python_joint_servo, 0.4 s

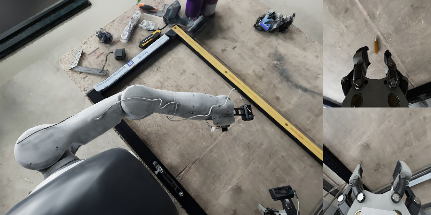R joints 14 -8 -8 -93 -3 -44 65, 420 -408 140, 21 32 -92, 83 -56 0, 90. L joints -1 -98 10 -40 -5 7 -57, 563 -73 64, 26 -21 -94, -63 -78 0, 42. Camera 207 -10 945, 21 22 -95, 73 -68 0
right.servo_j([0.248, -0.138, -0.142, -1.620, -0.059, -0.763, 1.138])
right.gripper.move(0.090)
left.servo_j([-0.025, -1.703, 0.182, -0.693, -0.094, 0.129, -0.998])
left.gripper.move(0.042)

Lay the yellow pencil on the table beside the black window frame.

left.servo_j([-0.010, -1.727, 0.188, -0.639, -0.090, 0.100, -0.992])
